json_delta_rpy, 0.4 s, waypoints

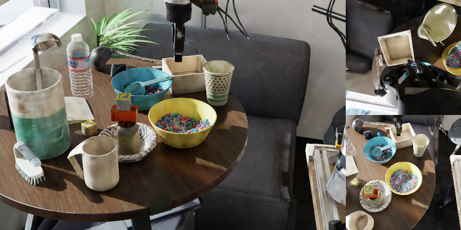R 527 -149 121, 0 0 -100, -18 98 0, 25. Camera 361 1142 730, 12 -84 -53, -99 -14 0

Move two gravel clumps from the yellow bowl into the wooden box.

{"arm": {"position": {"x": -1.7, "y": -48.5, "z": -9.5}, "rotation": {"roll": 0.1, "pitch": 0.2, "yaw": 7.7}, "grip": 0.00}}
